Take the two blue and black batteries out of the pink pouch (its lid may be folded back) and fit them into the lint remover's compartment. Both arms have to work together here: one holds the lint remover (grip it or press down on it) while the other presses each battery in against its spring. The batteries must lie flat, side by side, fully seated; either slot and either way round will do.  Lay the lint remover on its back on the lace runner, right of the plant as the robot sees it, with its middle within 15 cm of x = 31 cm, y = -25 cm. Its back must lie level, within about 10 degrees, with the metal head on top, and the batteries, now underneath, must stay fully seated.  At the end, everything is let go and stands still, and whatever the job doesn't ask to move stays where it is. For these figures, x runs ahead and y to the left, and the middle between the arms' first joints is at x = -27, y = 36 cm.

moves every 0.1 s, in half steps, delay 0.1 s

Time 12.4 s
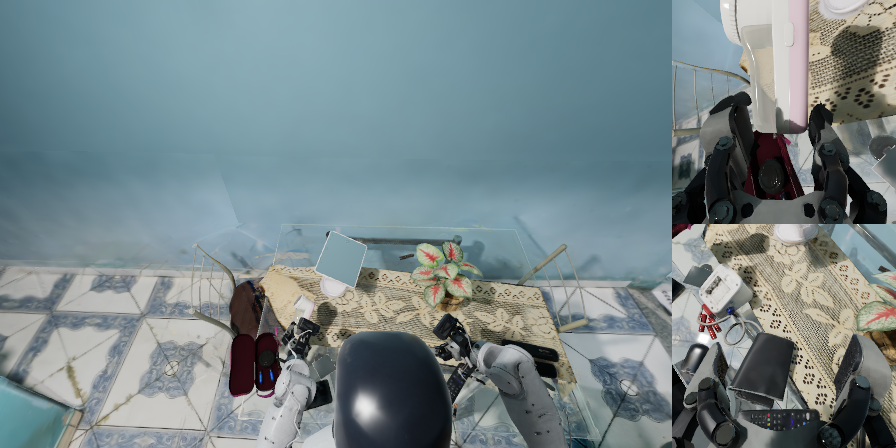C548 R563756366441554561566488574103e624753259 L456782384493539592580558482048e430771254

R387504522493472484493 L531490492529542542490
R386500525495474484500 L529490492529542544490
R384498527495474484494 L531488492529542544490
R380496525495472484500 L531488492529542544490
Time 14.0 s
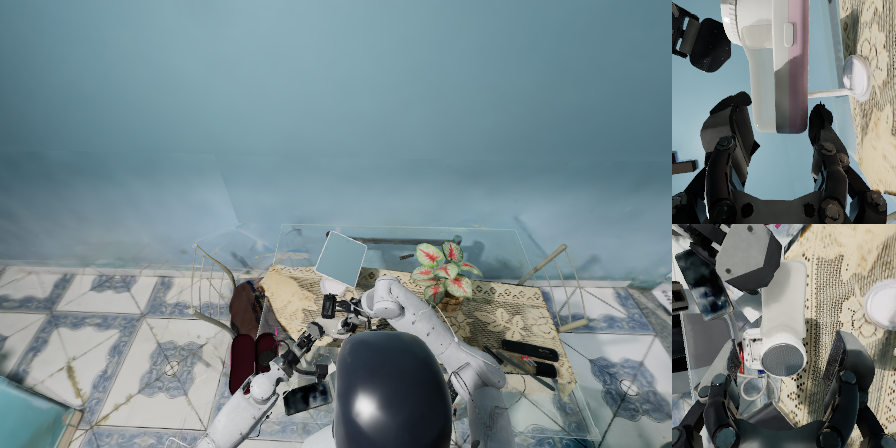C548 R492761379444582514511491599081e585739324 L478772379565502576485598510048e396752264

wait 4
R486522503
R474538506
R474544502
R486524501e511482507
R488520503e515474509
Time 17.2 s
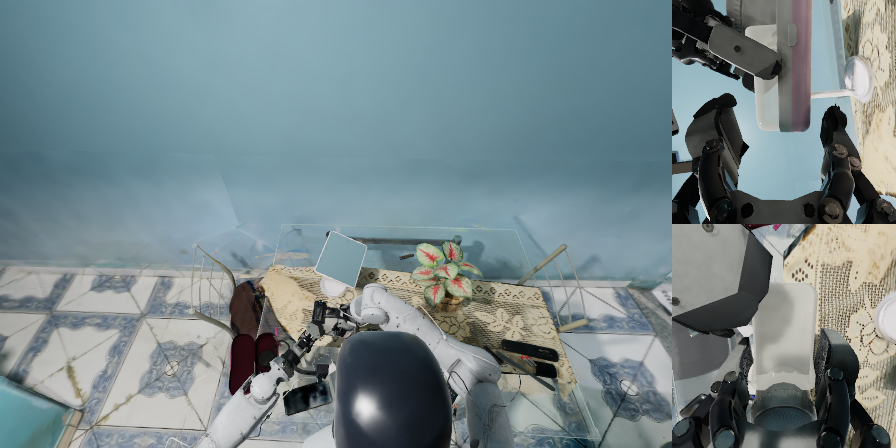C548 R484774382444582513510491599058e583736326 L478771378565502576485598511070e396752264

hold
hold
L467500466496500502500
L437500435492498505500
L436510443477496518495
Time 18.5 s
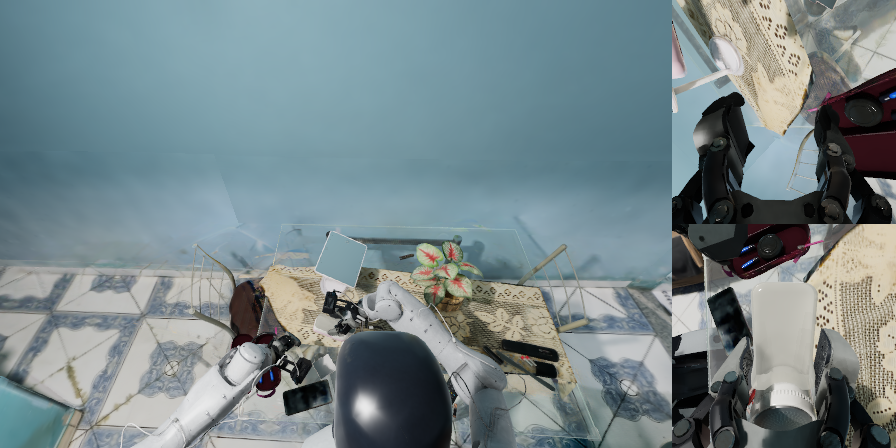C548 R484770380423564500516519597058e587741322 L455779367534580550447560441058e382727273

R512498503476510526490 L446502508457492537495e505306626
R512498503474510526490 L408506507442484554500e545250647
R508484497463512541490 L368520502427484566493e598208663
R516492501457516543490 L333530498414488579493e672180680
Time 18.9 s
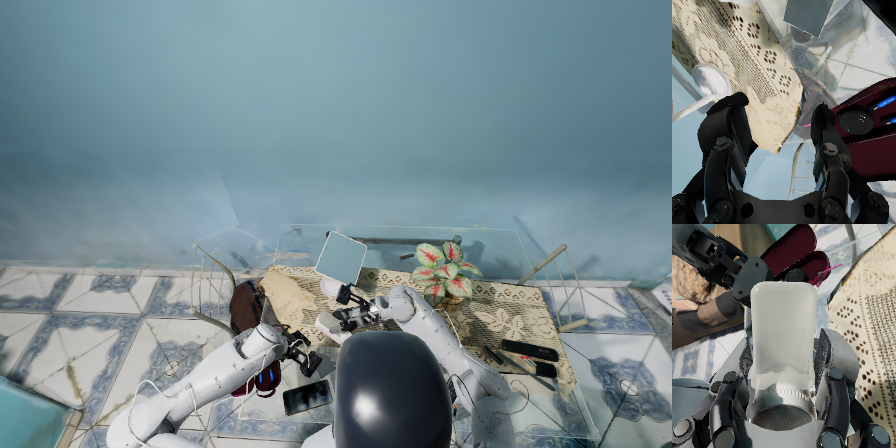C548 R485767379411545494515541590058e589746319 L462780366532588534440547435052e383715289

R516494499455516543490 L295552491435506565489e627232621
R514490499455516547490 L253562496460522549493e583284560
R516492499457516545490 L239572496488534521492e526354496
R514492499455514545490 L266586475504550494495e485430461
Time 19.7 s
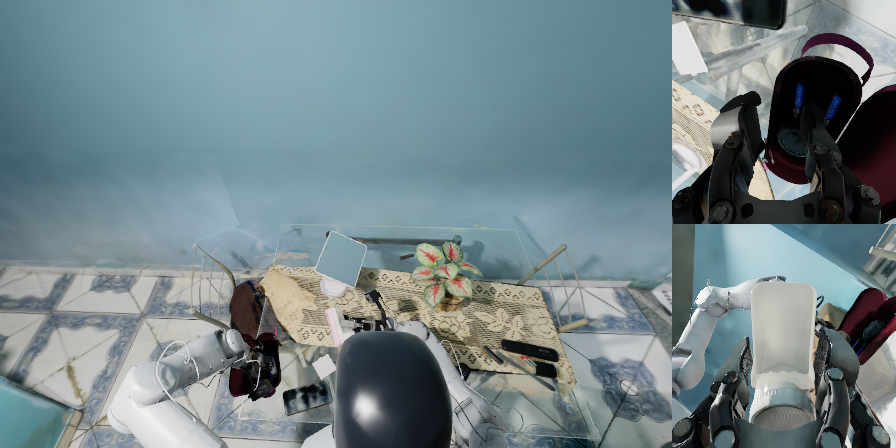C548 R491760378404473509479588543058e587765301 L432810351542591499413539470033e390691303

R512488495457514547490 L496506496
R512488495457514547490 L498502498
R512490493455514545490 L498502498
R512490493455514545490
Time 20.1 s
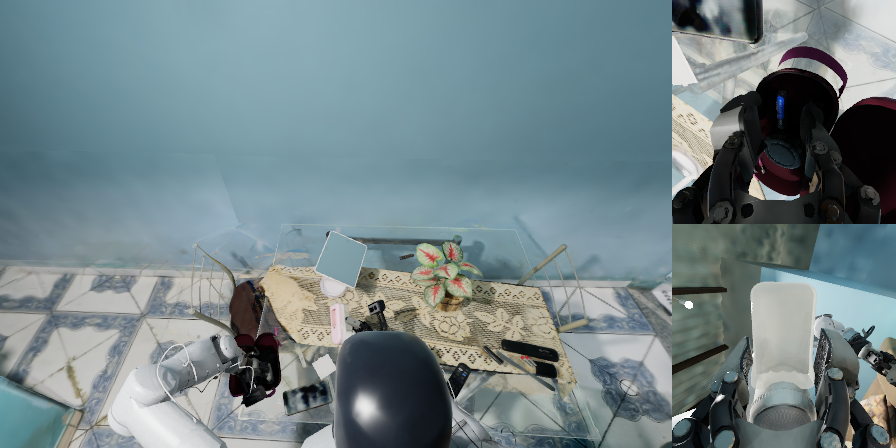C548 R494757377421448532451585518058e581773288 L430812349544590497413541471033e390693302

R512488493457512547490
R510488493457512547490
R504494494476508528490e462514449
R497500492495502508490e480506477
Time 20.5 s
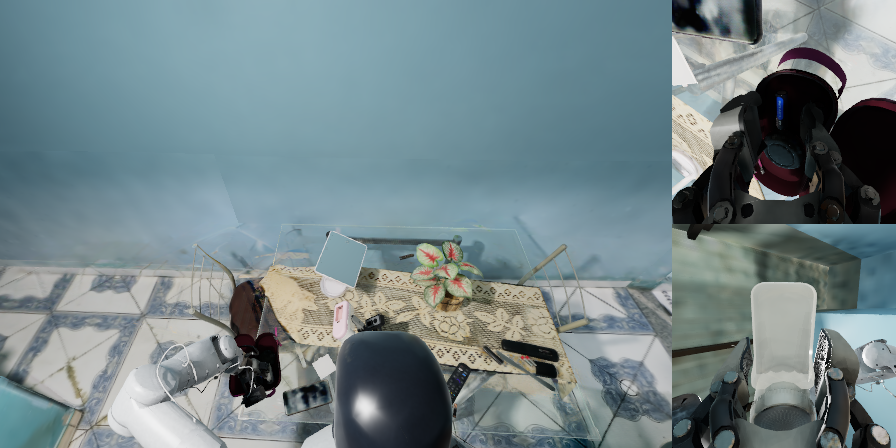C548 R496754377443439555427569501058e574778276 L430812349544590497414541471033e389693302

hold
hold
hold
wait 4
L502504502500500500486
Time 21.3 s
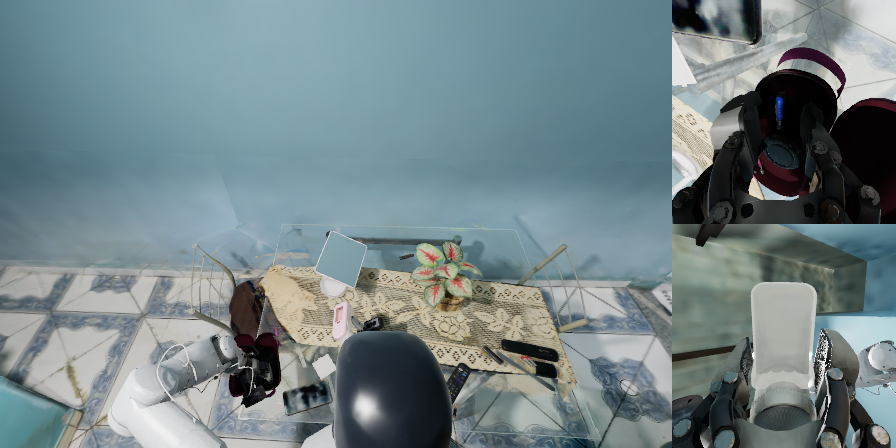C548 R496754376445438556426567501058e572778274 L430812349544590497414541471033e389694302

L502508504500500500486
L504510506500502502491
L507510508
L507508508
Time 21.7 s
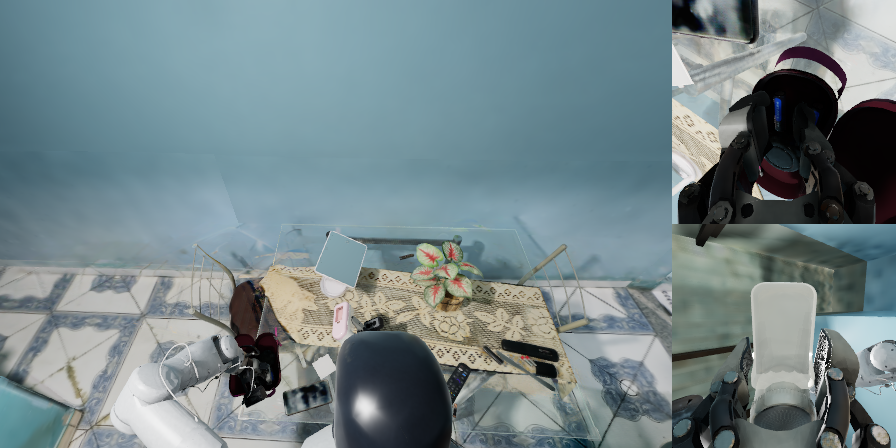C548 R496754376445438556426567501058e572778274 L430814350543590497413541472020e390694303

L504508506
L504510506500502500500
L506510506
L506508504
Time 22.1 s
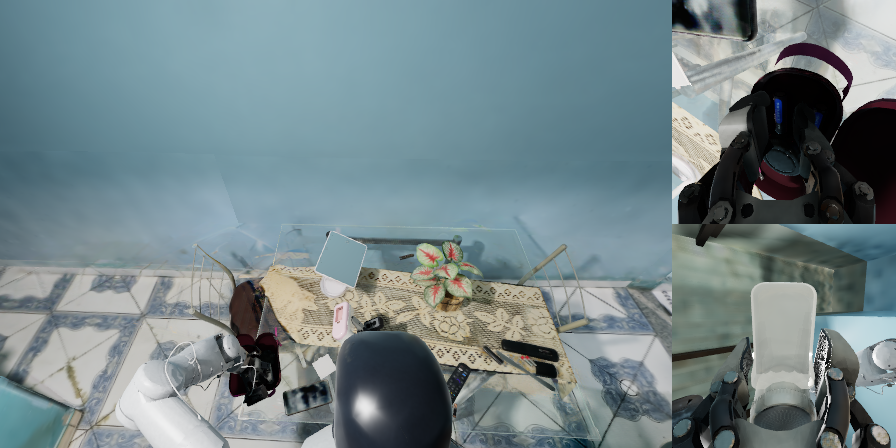C548 R496754376445438556426567501058e572778274 L431816351543590497413540473019e392696305

L506510504
L506510504
L506510502
L508510501
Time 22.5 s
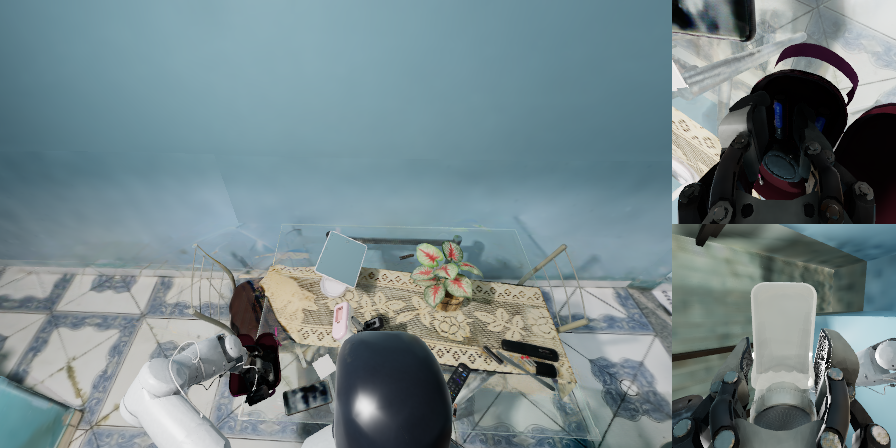C548 R496754376445438556426567501058e572778274 L431817351543590496413540473019e392697307

L506508502
L504504502
L504504504
L506506504
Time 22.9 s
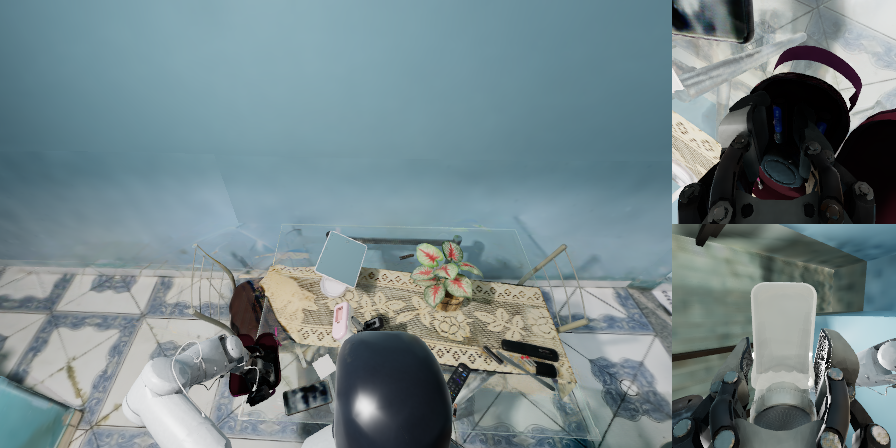C548 R496754376445438556426567501058e572778274 L432819351543590496413540473019e393698308

L506506502
L506506502
L506506502
L506506502
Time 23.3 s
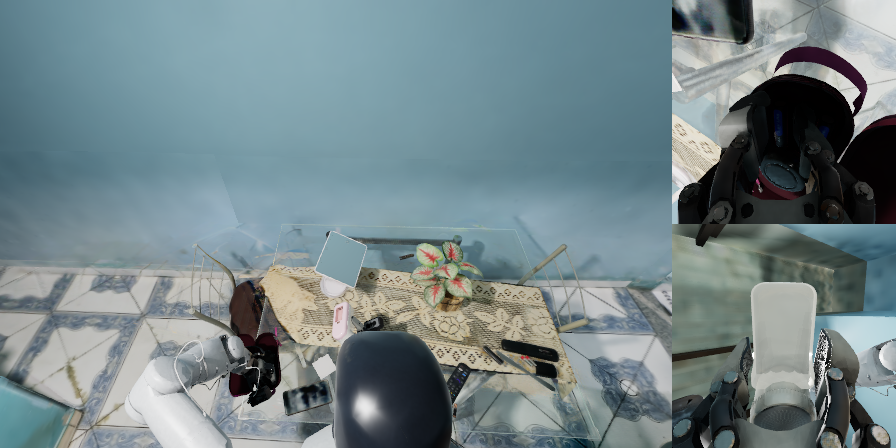C548 R496754376445438556426567501058e572778274 L433820351543590496413540473019e394698308

L504506502
L504506502
L500500500
L500500500
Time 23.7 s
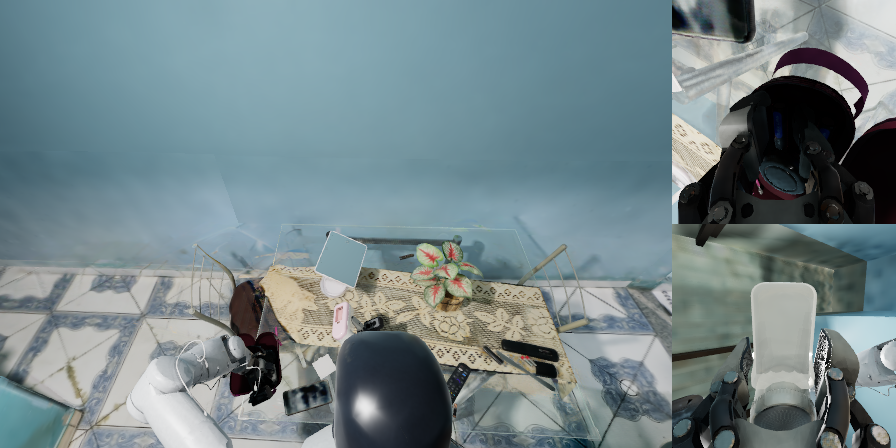C548 R496754376445438556426567501058e572778274 L433821352543590497413541473019e394699309

L500498500
L500496500
hold
hold
hold
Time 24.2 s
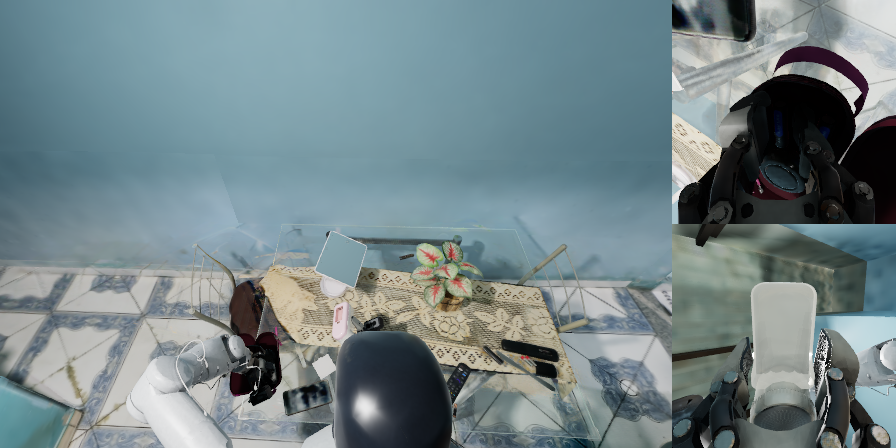C548 R496754376445438556426567501058e572778274 L433820352543590497413541473019e394699309

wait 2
L500498496
L497496492
L498498496
hold
L500500502500500498481
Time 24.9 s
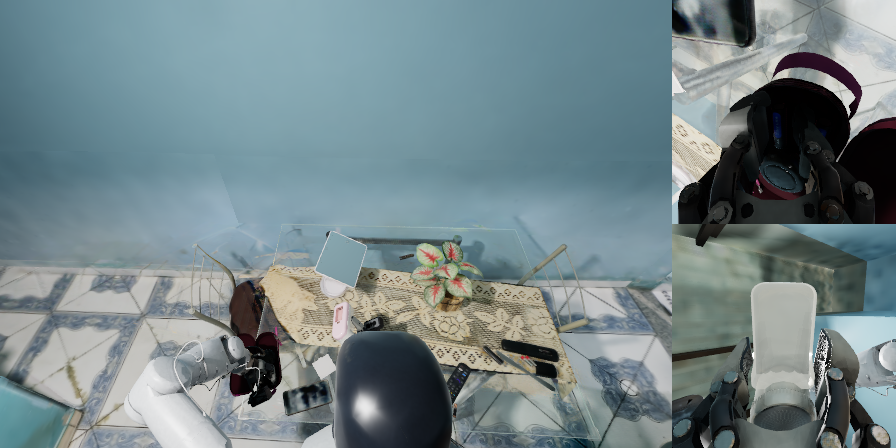C548 R496754376445438556426567501058e572778274 L433820351543590496413541473019e394698308

L500500502500500498481
L500502500500500500489
L502502500500500500489
L500500500500500500489
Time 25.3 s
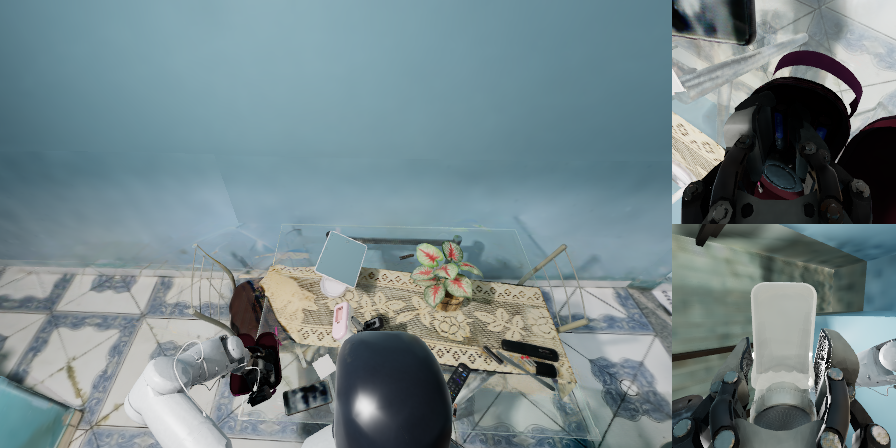C548 R496754376445438556426567501058e572778274 L433820351544590496413541473011e393697307

L500500498
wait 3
L486464495
L469428490
L473406510498484502490
L488402521492468505490
L515410541484442507490
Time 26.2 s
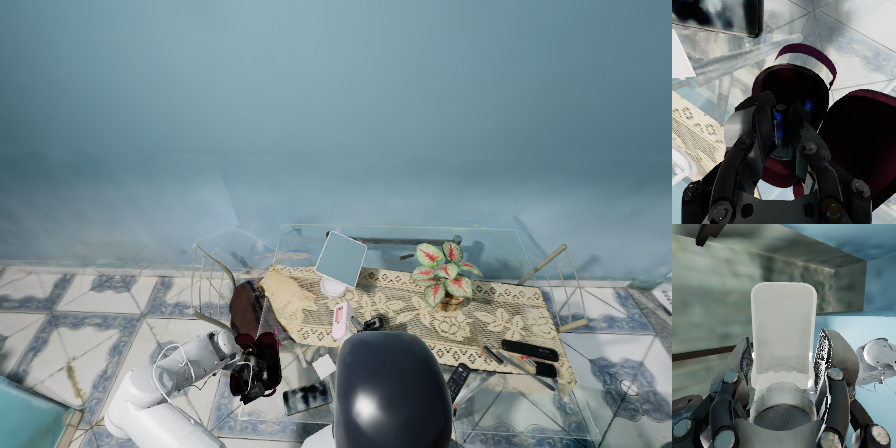C548 R496754376445438556426567501058e572778274 L428809349542591496414539467011e389692301

L534422558477422510490e495486488
L547428561475420510490e504494506
L551432562475418510490
L556436552473420508490
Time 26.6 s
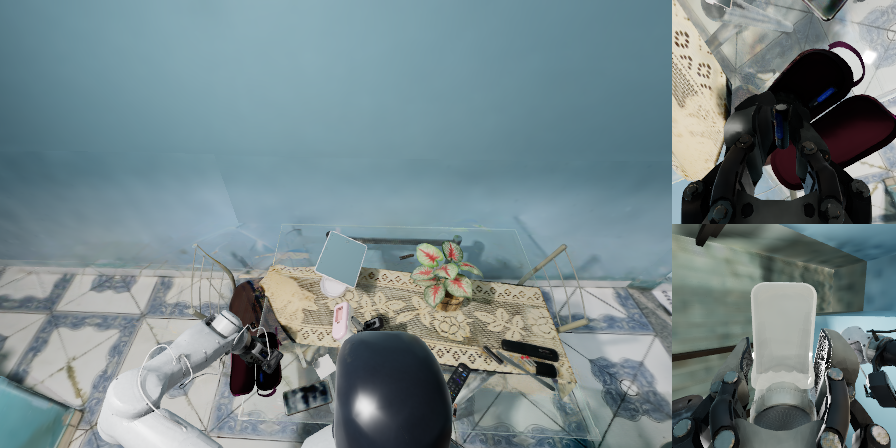C548 R496754376445438556426567501058e572778274 L434792361535594501448521417011e388687298

L560434548470416504490
L569426541466408501490e564426547
L581414540462396497490e580406546
L593404535457384491490e577404534
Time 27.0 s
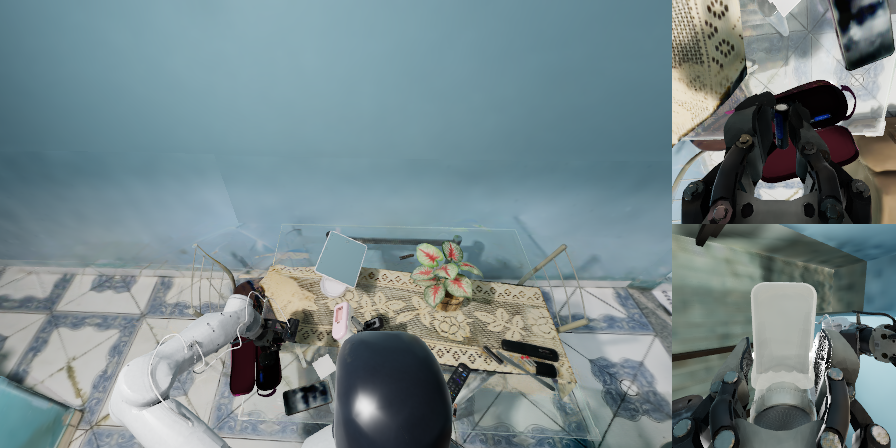C548 R496754376445438556426567501058e572778274 L444782369535594503491506401011e394682304

L602394528455372485490e570410519
L616386517450364478490e550420502
L629382504448360470490e533434487
L636382494447360464490e518448479
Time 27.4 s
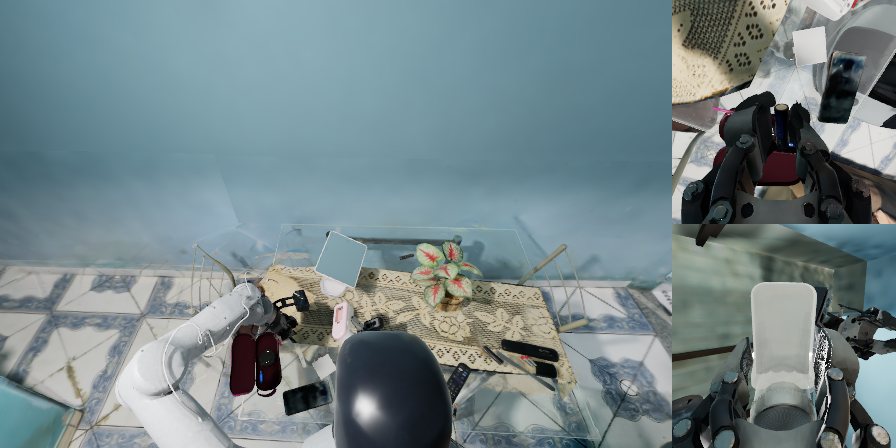C548 R496754376445438556426567501058e572778274 L457770376541591510546489412011e401672307

L639384486449366462490e508460475
L635390484455378463490e502472480
L623400485464392469490
L573440488483442483490
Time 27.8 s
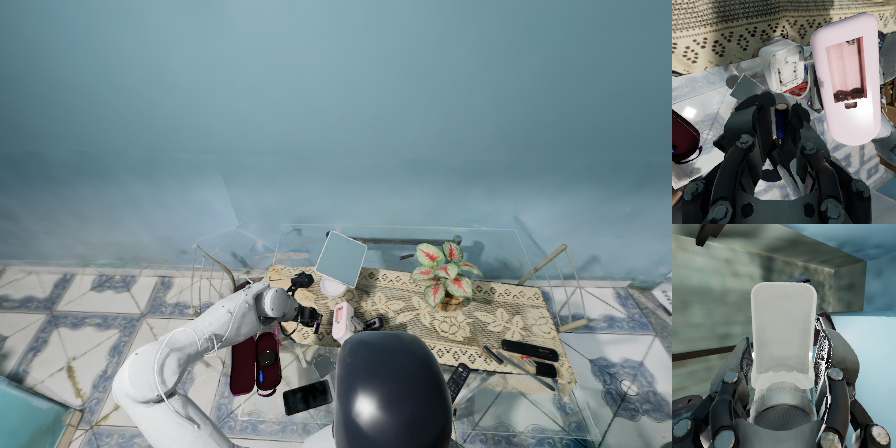C548 R496754376445438556426567501058e572778274 L479751376548584524587455481011e403666304

L525478492498490496490
L502496500
hold
L500496502
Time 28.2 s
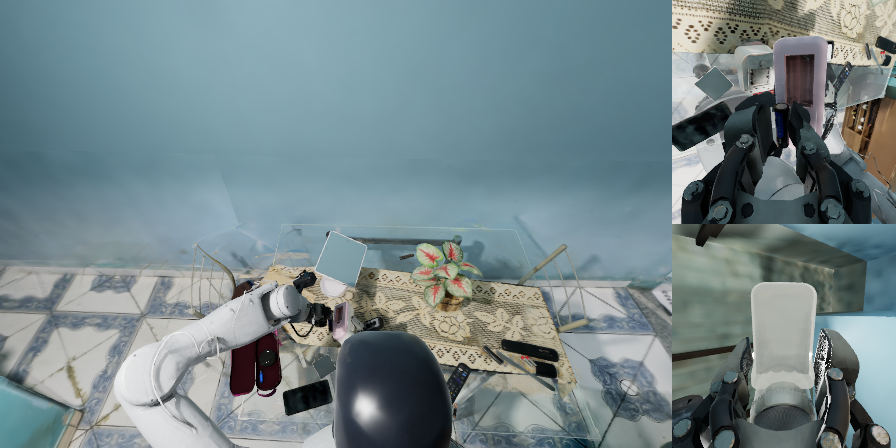C548 R496754376445438556426567501058e572778274 L486746375549583527587451496011e404665304

L500496502
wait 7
L502502522505490510490
L505502544512480521490
L511502543512480523490
L511504535509484519490
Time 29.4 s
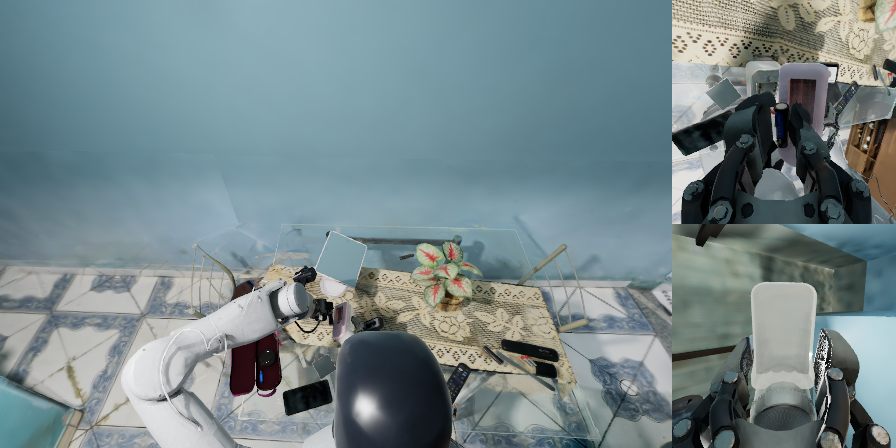C548 R496754376445438556426567501058e572778274 L485746381537585536591459503011e408663306

L508506529507488516490
L507506514503494508490e517502515
L508510503502496504490e511506513
L510516503502496504490
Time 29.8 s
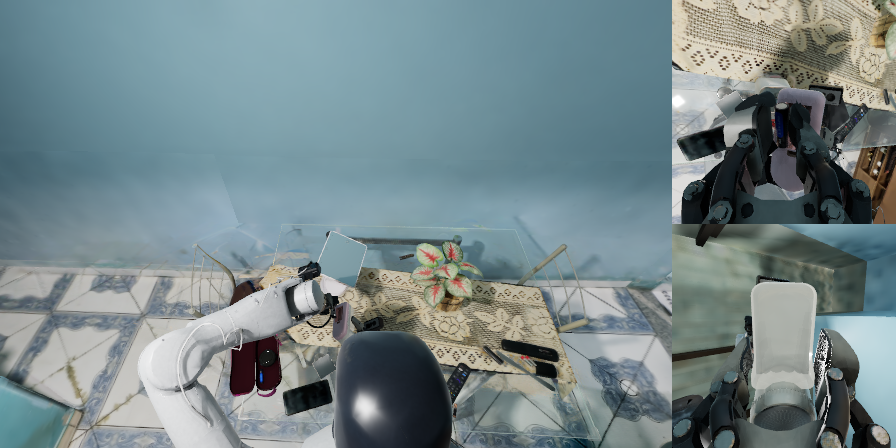C548 R496754376445438556426567501058e572778274 L486746386527586543594466509011e415661310

L514518497500498504490
L512516495
L510514493
L509514491
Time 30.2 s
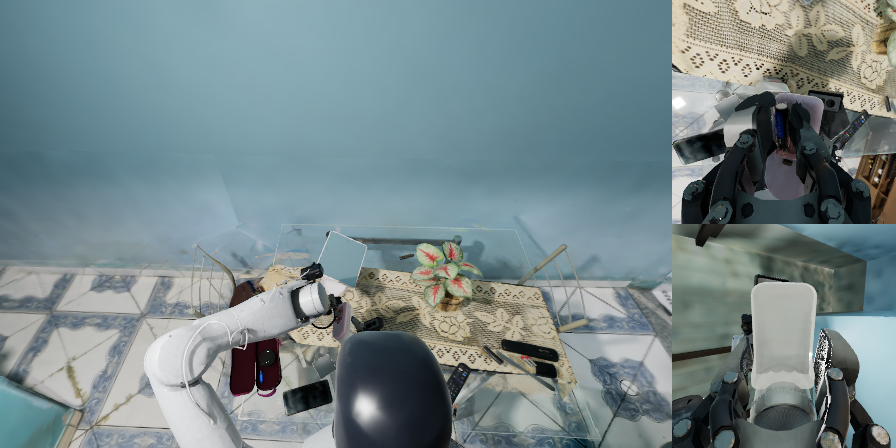C548 R496754376444438556426567501058e572778274 L488748386524586544594468511011e417661312

L509516489
L507514491e514492501
L506510494e514490501
L500504498
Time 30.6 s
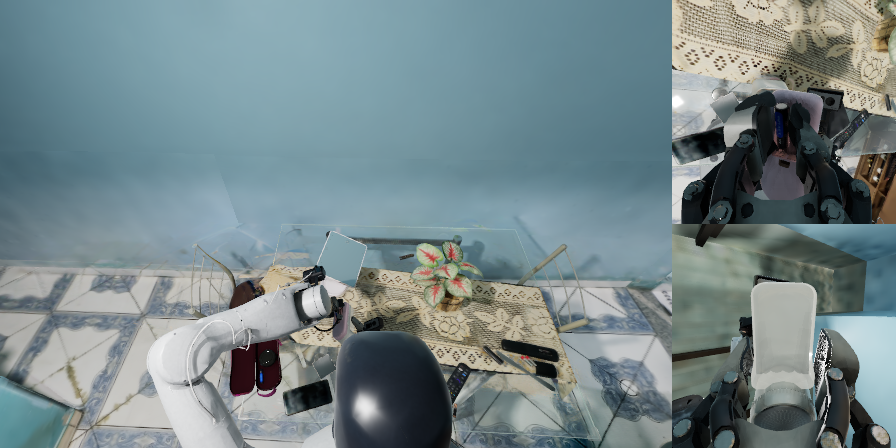C548 R496754376444438556426567501058e572778274 L490750385525586544594467511011e418661312

L500504496
L500504496
L500504498
L500504498
L500504498
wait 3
L500502494496504500490
L499500490492508501490
L499498492492504501490
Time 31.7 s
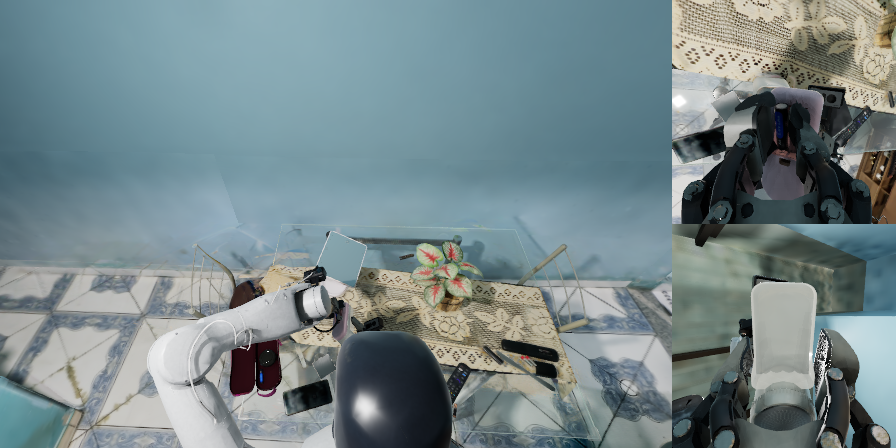C548 R495754376444439556426567500058e572778274 L490750384525587542594468509011e419660312

R502498502 L499498492496502500490
R504500502 L501500490496502500490
R504500504 L501500486496504500490
R502500504 L503504490490506499490
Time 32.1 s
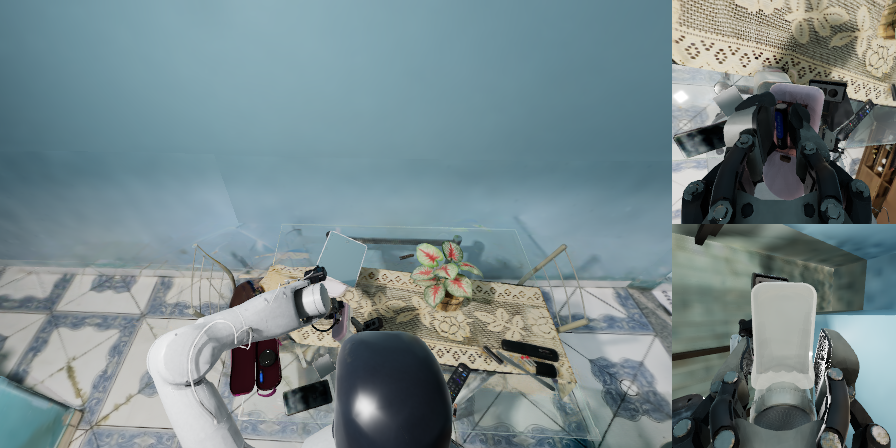C548 R495754376444438555426567500058e572778274 L490750383526588539595469508011e419660312

R502502504 L505508492486510499490
R504502504 L508510497486510499490
R504502504 L510512497486510499490
R502502504 L508510497490506499490
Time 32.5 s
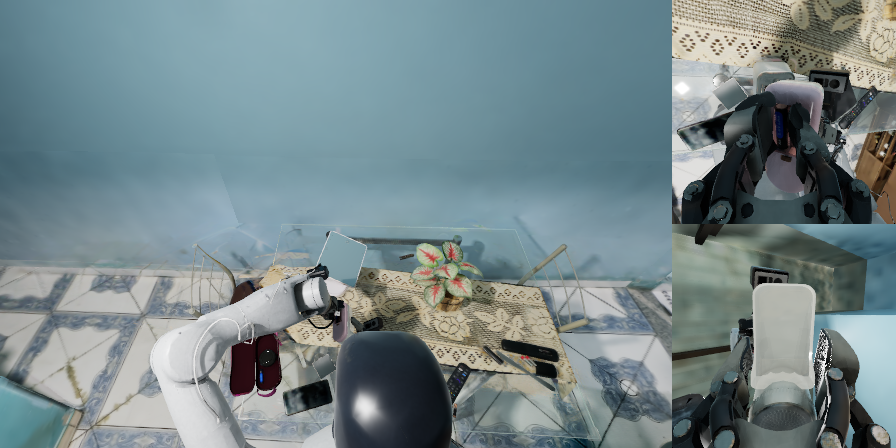C548 R495754376444438555426567500058e572778274 L491751382528591530595469504011e421660313

R502502504 L504506496
L502504496498500500509
L502502498
L502502498498502500514
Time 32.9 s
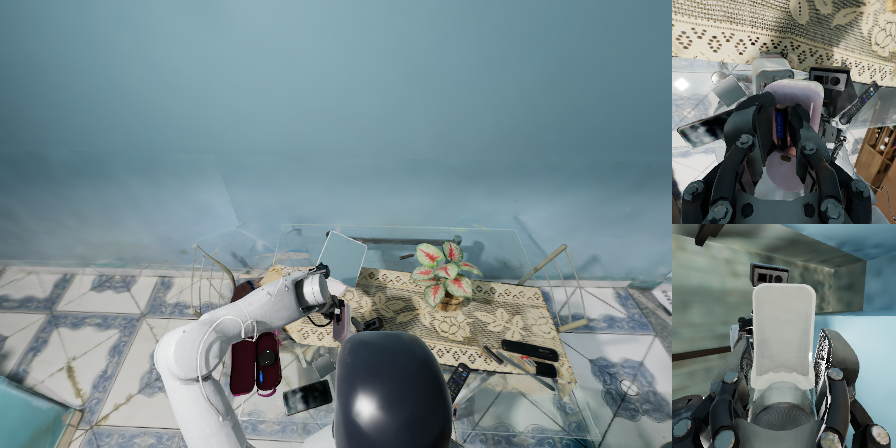C548 R496754376444438556426567500058e572778274 L491751383529592528595469504011e422661314

L502502500498502500507
L494496498495504492500
R498500496 L488486495493510484500
R496500496 L482482495491510483500
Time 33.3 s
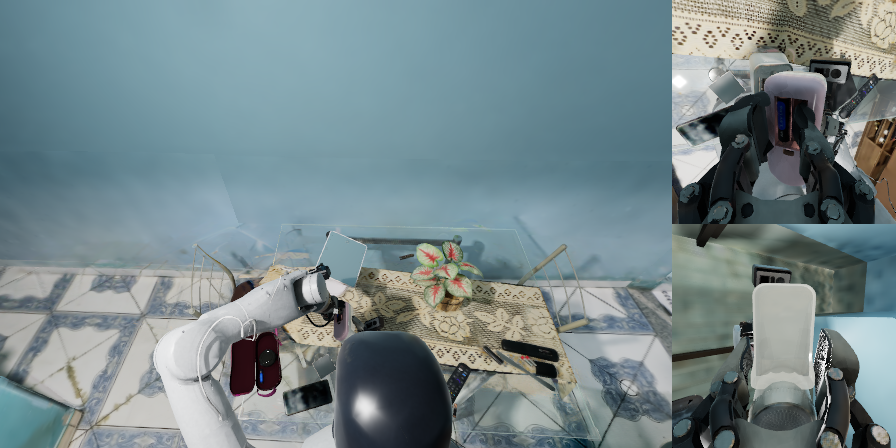C548 R496754377445438556426567501058e572778274 L491751381533592523594466501019e421661314

R498502496 L482480499491510483500
R498502498 L488486503497504490500
L493494509
L500496504
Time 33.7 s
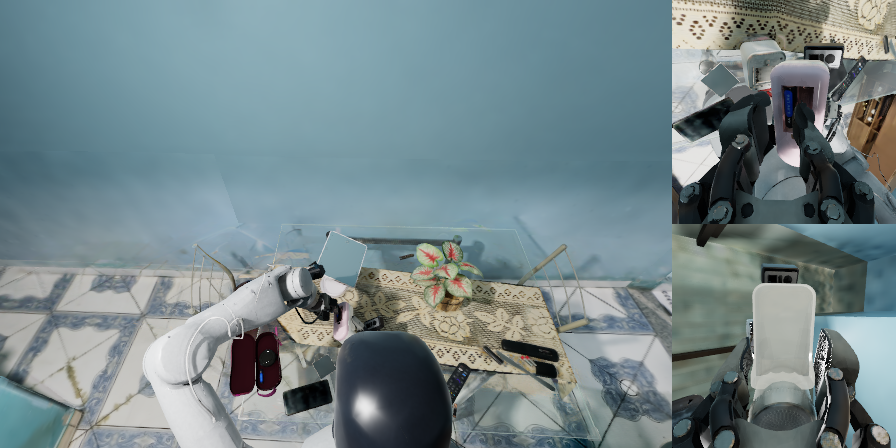C548 R496754376445438556426567501058e572778274 L489749380542589516591458498019e416663312

L500494504
L500494504
L500496504
L500496504
L500496502
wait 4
L494508496506494500500
L491514493512490499500
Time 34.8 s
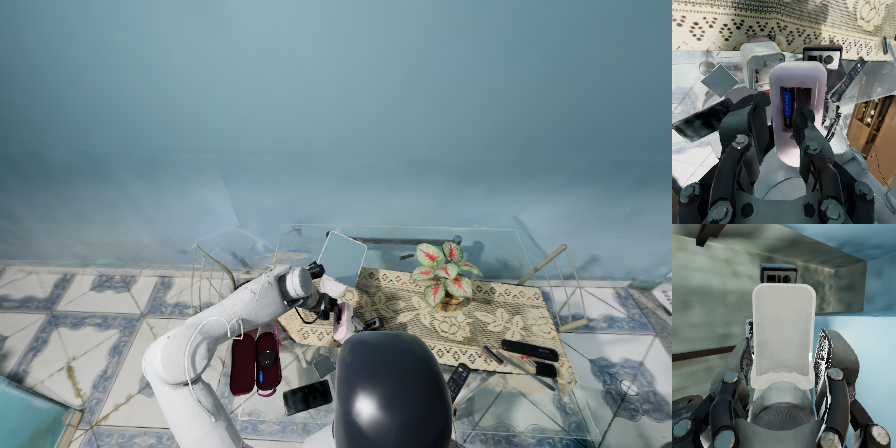C548 R496754376445438556426567501058e572778274 L489749380542589517591458498019e416663312

L495516482506494500500
L501514486
L506512494
L508514493
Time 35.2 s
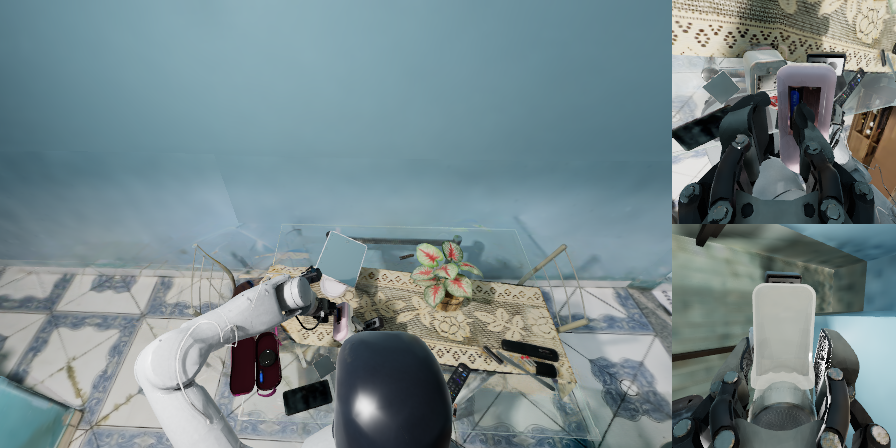C548 R496754376445438556426567501058e572778274 L488751380541588525591458500019e412663310

L509516491
L509516491
L509516491
L507514491
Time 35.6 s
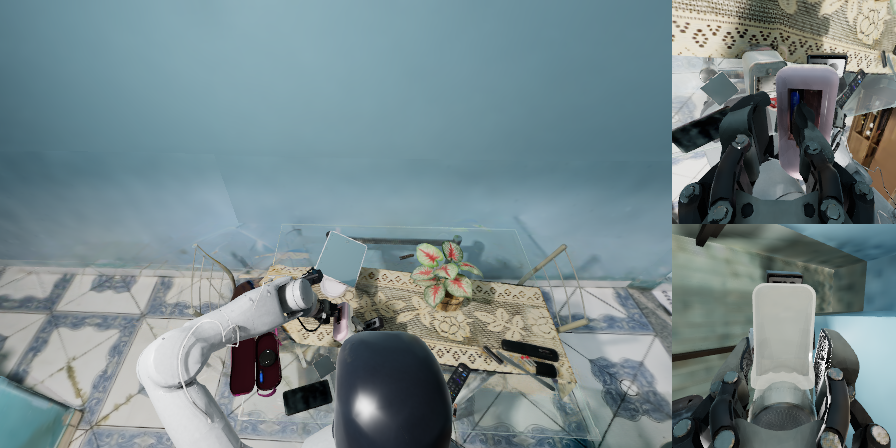C548 R496754376445438556426567501058e572778274 L489753380541588525591458500019e413664311

L505510492
L505508492
L505508492
L503508492
L503508492
L503508492
L503506492
L503506492
L465482495
L428458497500502500500
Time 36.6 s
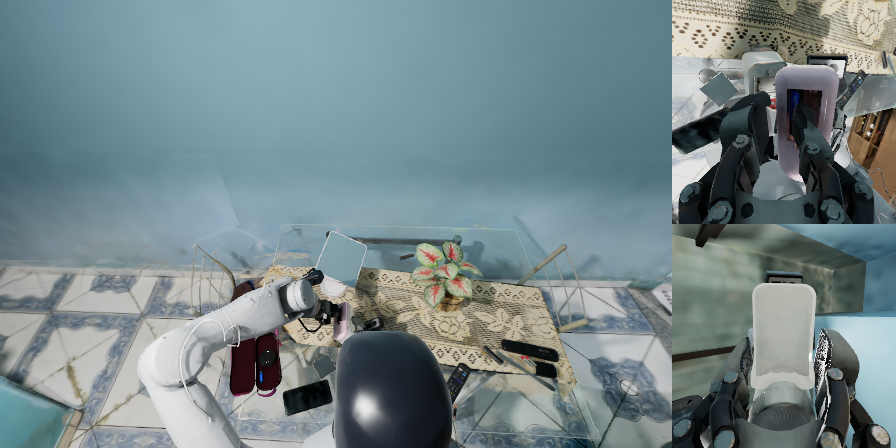C548 R496754376444438556426567501058e572778274 L488753379541588524591458500018e412664310

L404486509514502501500
R502506502 L406530503522506502500
R504500498521522484490 L413568490522508504500e427552461
R504494494542542469490 L419574492524508504500e429562463
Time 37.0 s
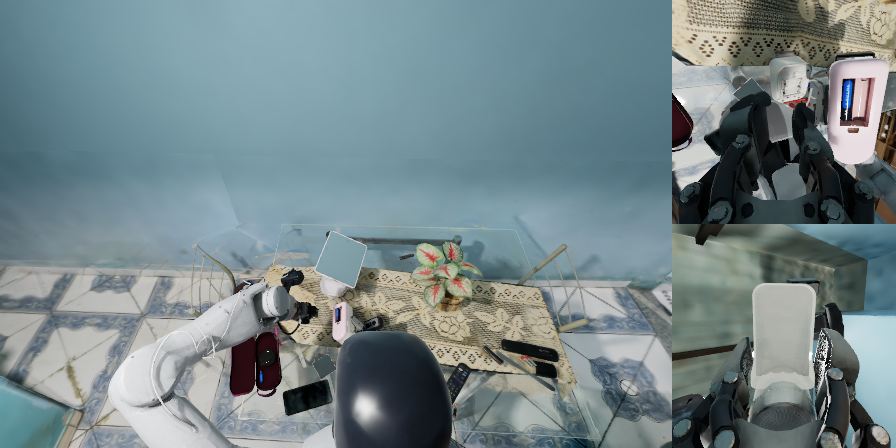C548 R496753376445437555428569506058e572778274 L470753380540585533591461490018e401666302

R501490492548548466490 L425584486520508502500
R502488494550548468490 L425586486518506505500
R502490494548548468490e447500486 L424588482511502511500
R504490496548548468490e432498479 L424588478507498516500
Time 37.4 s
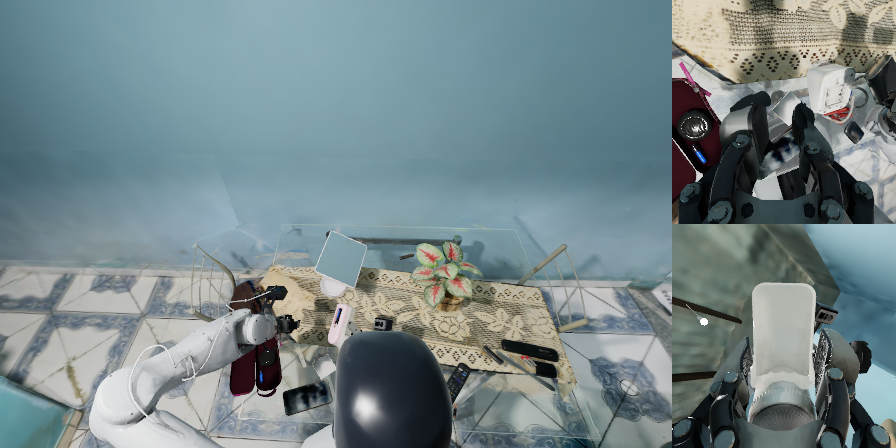C548 R496750374446431549457572554058e569778274 L454769380538580545592468479018e390677295

R510492497548550470490 L430588473500492524506e486532495
R512492499548552470490 L431592467492486531506e495528510
R501488482561554459490e538496529 L443588460483482535506
R500482478569558459490e513498515 L443590456475476544500
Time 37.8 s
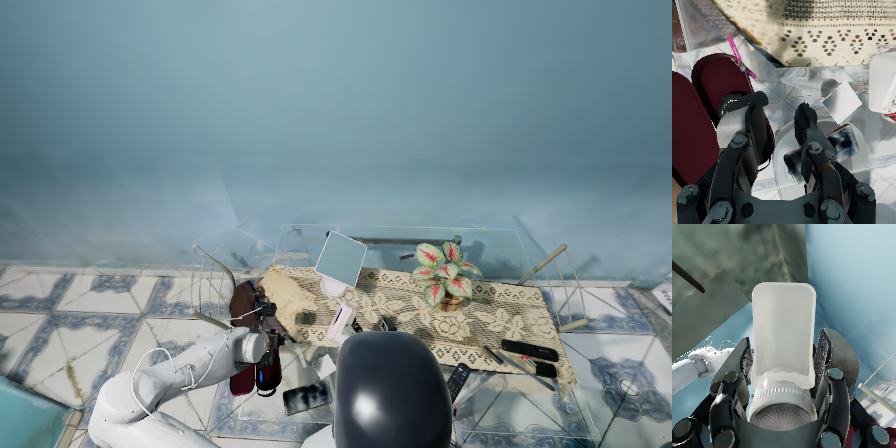C548 R497748375447429546493558581058e566778275 L438787375518587546598487487023e389682297

R502480480571562457490 L450588454470472548505
R504480480573564456490 L454586453466468551500
R507478481574568464490e517496517 L456584453464466553505
R504478480570566473490e516496521 L458584453464466553500
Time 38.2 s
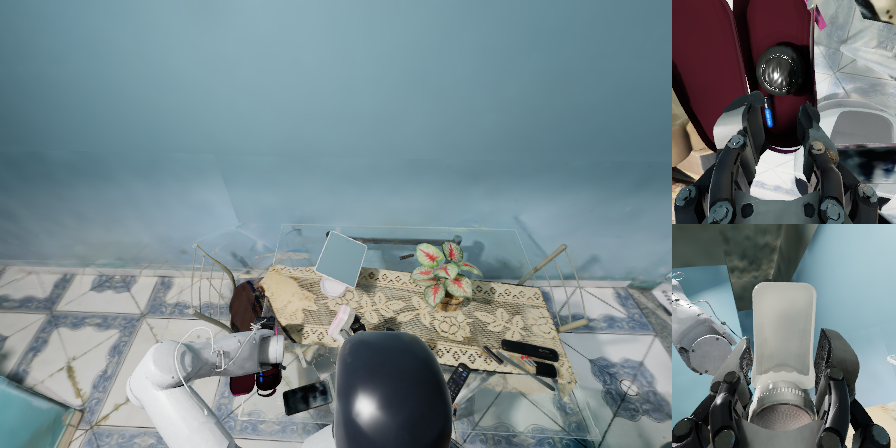C548 R498745372444426537539516591058e567778277 L426804365475594524597523510028e401685313

R499486482557554480490 L478552474480482530500
R499490488551552482490 L498520494494498506500
R499488490553554482490 Le523482510
R501488490553554484490 Le531476512
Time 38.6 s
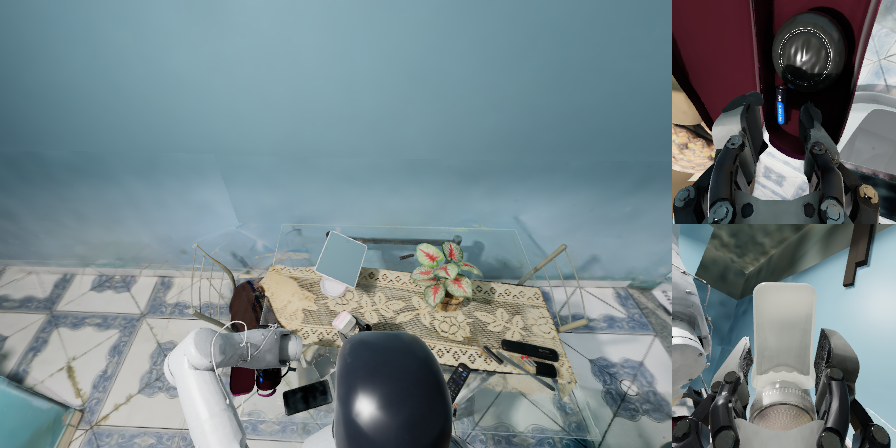C548 R499741368445421528573471562058e568777280 L422812359458590509590541516030e413692323

R503488492551552484490 L494494506
R501488492551554482490 L496496504
R501486492553554484490
R501486492553552484490 Le537476511
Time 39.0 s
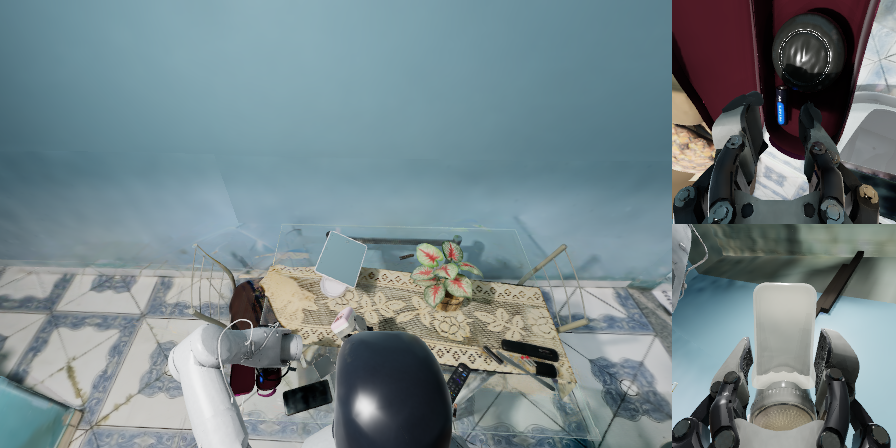C548 R499738365444419520583447518058e567776282 L422812360457590509590541516030e416690324

R502488494551554482490 Le545472515
R504488494551556484490 L494494506
R504492496529530492490
R502496500506506498490 Le518488505
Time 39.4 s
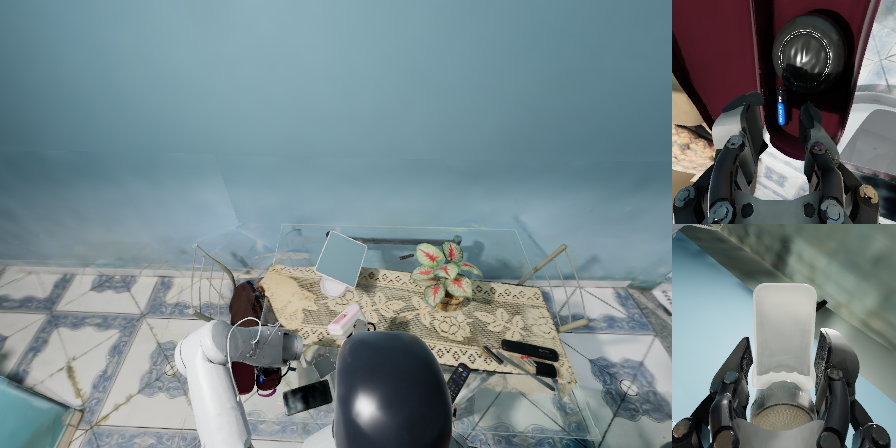C548 R499736362440421511571441461058e566776284 L422812360457590509590542516030e420687326

Le518488505
hold
hold
hold
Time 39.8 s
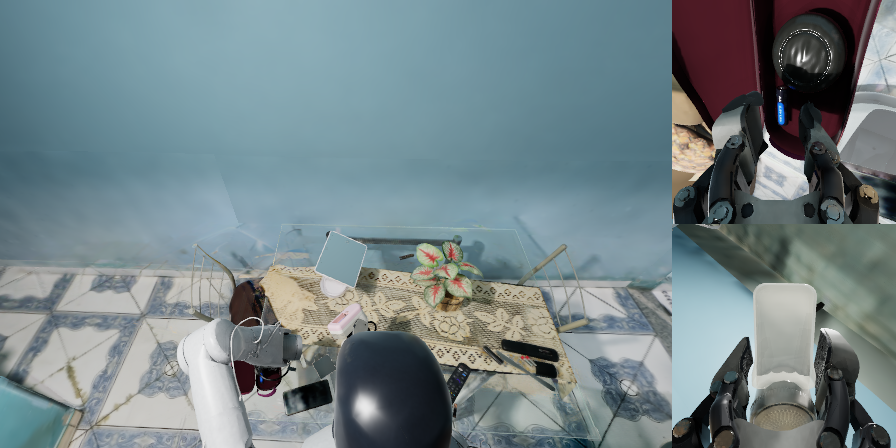C548 R499735362440421510570441459058e566776284 L422812360457590509590541516030e422686326

hold
hold
hold
hold
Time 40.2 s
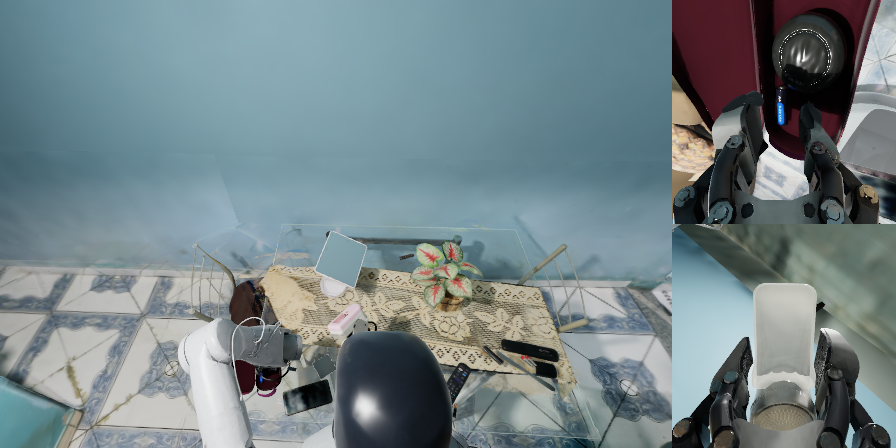C548 R499736362440421510570441459058e566776284 L422812360457590509590541516030e422686327

L498504500500500500491
L496508498500500502491
L496512496500500502494
L496514494e535498511
L496514496e541494513
